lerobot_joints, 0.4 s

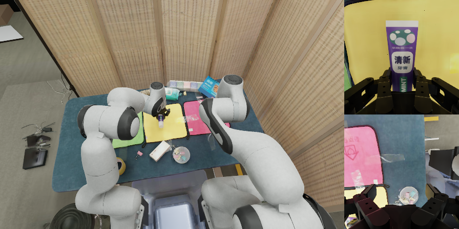R joints 0 -40 -1 -153 0 113 45, 332 -253 306, -1 1 -100, -100 1 1, 85. L joints -8 27 -12 -120 10 146 -73, 549 46 62, 1 0 -100, 1 -100 0, 32. Camera -138 -8 1153, 54 -2 -84, -6 -100 -2
{"right_j1.pos": 0.3, "right_j2.pos": -39.5, "right_j3.pos": -1.1, "right_j4.pos": -153.3, "right_j5.pos": -0.3, "right_j6.pos": 113.1, "right_j7.pos": 45.0, "right_grip.pos": 100, "left_j1.pos": -8.1, "left_j2.pos": 27.3, "left_j3.pos": -12.1, "left_j4.pos": -119.7, "left_j5.pos": 10.4, "left_j6.pos": 146.2, "left_j7.pos": -73.2, "left_grip.pos": 38}

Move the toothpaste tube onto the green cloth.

{"right_j1.pos": 0.3, "right_j2.pos": -39.5, "right_j3.pos": -1.1, "right_j4.pos": -153.3, "right_j5.pos": -0.3, "right_j6.pos": 113.1, "right_j7.pos": 45.0, "right_grip.pos": 100, "left_j1.pos": -7.3, "left_j2.pos": 25.9, "left_j3.pos": -12.8, "left_j4.pos": -120.4, "left_j5.pos": 9.8, "left_j6.pos": 145.1, "left_j7.pos": -72.1, "left_grip.pos": 0}
